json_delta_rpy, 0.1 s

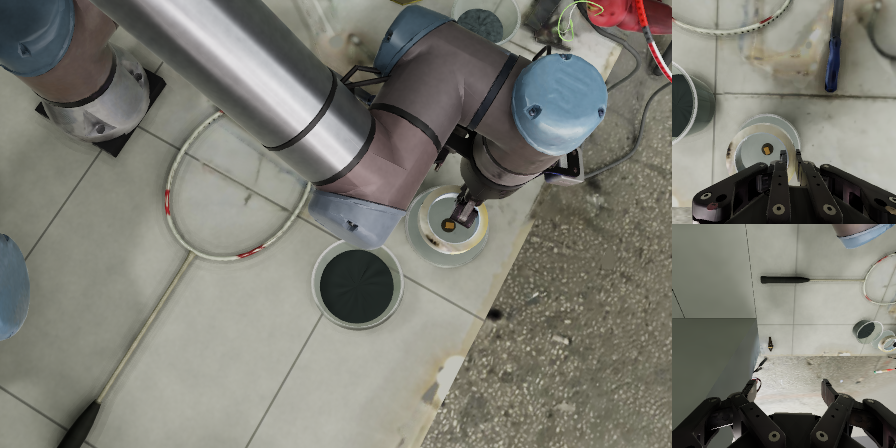R 374 -266 418, 46 1 -89, 1 100 2, 88. L 544 323 49, -1 0 -100, 0 100 0, 13. Camera 484 62 776, -10 18 -98, 87 50 0

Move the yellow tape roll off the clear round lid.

{"left": {"grip": 0.00}}
